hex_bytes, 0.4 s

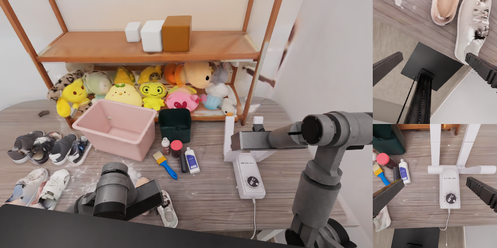R 204 473 354, -2 85 53, 100 1 3, 92. L -142 642 178, 1 100 -1, 89 -1 46, 92. Base. Head 7 46. Camera 753, 0 72 69, 100 0 0

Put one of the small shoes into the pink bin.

8008008008008008000008008008008008008000008E877E7F2800800
